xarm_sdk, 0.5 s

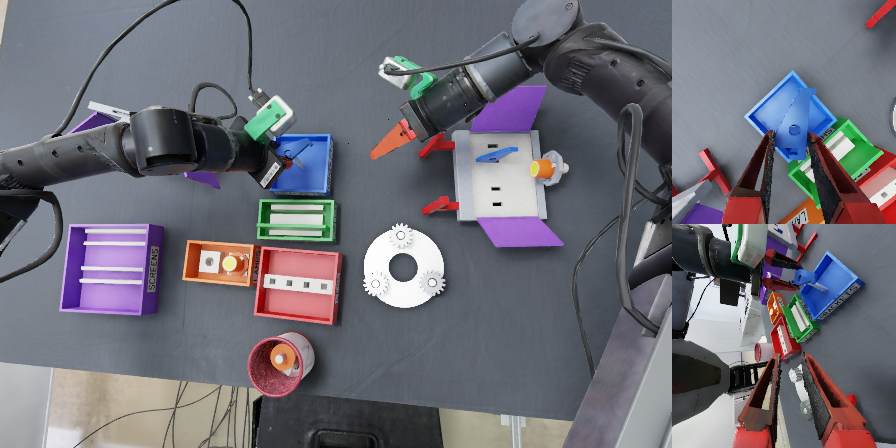R 469 -179 166, -36 81 -47, 43 -30 -85, 20. L 492 0 99, 24 -26 -94, -74 -67 0, 32. Camera 297 -210 676, 13 19 -97, 1 -98 -19
right.set_servo_cartesian([469.2, -178.8, 165.7, -118.7, -14.2, 31.4])
right.set_gripper_position(203)
left.set_servo_cartesian([492.2, 0.1, 99.2, -179.9, -20.5, -47.7])
left.set_gripper_position(320)

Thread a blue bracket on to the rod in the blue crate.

right.set_servo_cartesian([469.2, -179.1, 165.7, -118.7, -14.2, 31.4])
right.set_gripper_position(213)
left.set_servo_cartesian([494.0, -2.4, 92.7, -180.0, -21.0, -48.1])
left.set_gripper_position(0)
